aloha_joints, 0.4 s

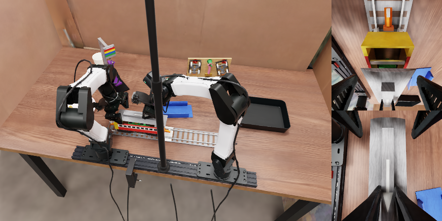R joints 58 94 67 -38 -16 -30, 169 105 124, 0 51 -86, 100 1 1, 18. L joints 3 67 47 -71 19 -86, 166 206 114, 1 -33 -94, 100 2 0, 89. Camera -472 -96 919, 65 11 -75, 17 -99 0
[0.059, 1.166, 0.812, -1.236, 0.336, -1.509, 1.00, 1.015, 1.645, 1.163, -0.668, -0.280, -0.517, 0.20]

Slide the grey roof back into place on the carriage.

[0.059, 1.166, 0.812, -1.236, 0.336, -1.509, 1.00, 1.025, 1.666, 1.168, -0.665, -0.265, -0.512, 0.16]
